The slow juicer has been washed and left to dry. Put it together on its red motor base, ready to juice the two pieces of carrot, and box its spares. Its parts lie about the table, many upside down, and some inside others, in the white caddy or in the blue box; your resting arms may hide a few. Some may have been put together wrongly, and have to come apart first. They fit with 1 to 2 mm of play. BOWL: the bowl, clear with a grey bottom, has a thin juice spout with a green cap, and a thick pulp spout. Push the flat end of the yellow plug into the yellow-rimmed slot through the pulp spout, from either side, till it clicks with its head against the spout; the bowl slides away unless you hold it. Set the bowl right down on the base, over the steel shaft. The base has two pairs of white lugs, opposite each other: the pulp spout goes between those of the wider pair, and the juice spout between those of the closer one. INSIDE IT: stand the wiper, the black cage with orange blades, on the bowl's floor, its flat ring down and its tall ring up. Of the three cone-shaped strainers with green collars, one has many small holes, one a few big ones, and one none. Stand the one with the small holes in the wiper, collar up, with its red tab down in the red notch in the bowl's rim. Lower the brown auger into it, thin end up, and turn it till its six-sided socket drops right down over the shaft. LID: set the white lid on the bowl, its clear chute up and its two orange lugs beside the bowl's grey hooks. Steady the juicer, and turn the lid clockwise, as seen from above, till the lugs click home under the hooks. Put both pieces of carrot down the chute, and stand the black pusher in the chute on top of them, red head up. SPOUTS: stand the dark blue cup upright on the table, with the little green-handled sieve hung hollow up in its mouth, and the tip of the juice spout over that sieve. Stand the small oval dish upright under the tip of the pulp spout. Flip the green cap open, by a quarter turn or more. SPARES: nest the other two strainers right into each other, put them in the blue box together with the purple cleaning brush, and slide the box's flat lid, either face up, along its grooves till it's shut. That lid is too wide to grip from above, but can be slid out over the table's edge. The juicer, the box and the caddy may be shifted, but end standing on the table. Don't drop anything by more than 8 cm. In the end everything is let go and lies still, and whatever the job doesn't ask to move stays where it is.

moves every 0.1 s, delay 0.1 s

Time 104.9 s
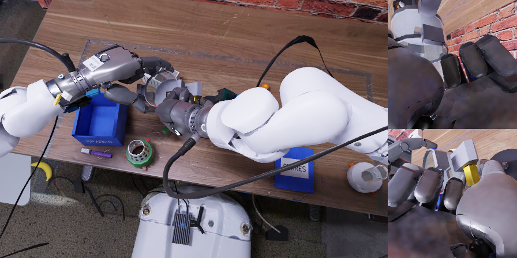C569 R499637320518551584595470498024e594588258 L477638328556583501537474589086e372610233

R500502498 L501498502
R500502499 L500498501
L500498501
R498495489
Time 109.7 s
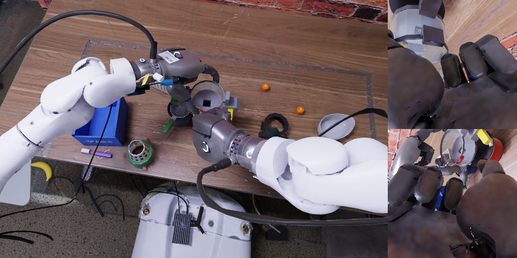C569 R515641304526572565593498464028e613591230 L505657334525596486548501588086e393621258

R524513496494515511512 L509512502500502503490
R524514496493514512509 L505502500
R526514498494514512512 L502497501
R528515499494515511509 L502498500
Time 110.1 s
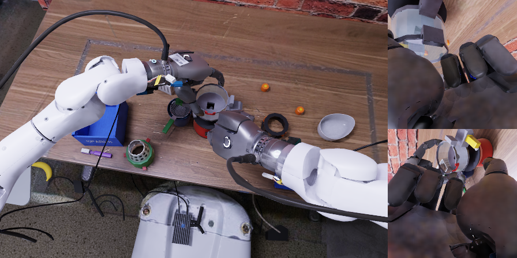C569 R523646303525581553584510446043e618588217 L507661335521596485550503587086e396621261

R527516500493515511511 L502498500
R527517501493514512508 L502498500
R528518503494514512510
R531519506494516512508e496512471
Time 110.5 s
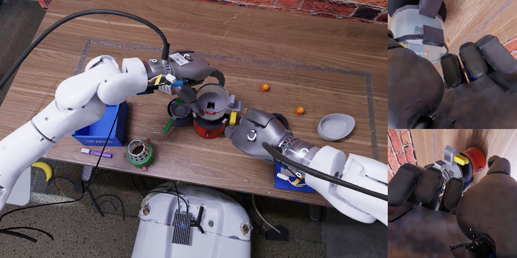C569 R533651303520589541570517430056e620585206 L507660335521596485550503587086e396621261

R534521508493518514511e495511473
R536522509493519515508e496508477
R535522510493518514511
R532522510493516512509
